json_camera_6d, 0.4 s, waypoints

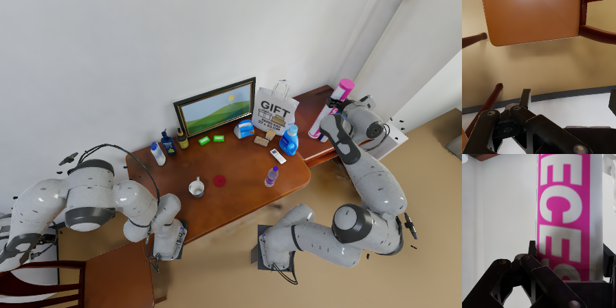R 538 -282 1013, 0 -57 82, -100 -4 -2, 66. L -865 421 923, -3 49 87, -97 21 -15, 89. Camera 1244, 2 -52 -85
{"right": {"position": [0.538, -0.282, 1.013], "rotation": [-0.051, 0.822, 0.567, -0.999, -0.044, -0.025], "gripper": 0.066}, "left": {"position": [-0.865, 0.421, 0.923], "rotation": [0.257, 0.846, -0.466, -0.966, 0.208, -0.155], "gripper": 0.089}}

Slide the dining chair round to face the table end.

{"right": {"position": [0.606, -0.316, 1.129], "rotation": [-0.092, 0.820, 0.565, -0.984, -0.163, 0.077], "gripper": 0.055}, "left": {"position": [-0.837, 0.571, 0.938], "rotation": [0.350, 0.804, -0.481, -0.936, 0.277, -0.218], "gripper": 0.089}}
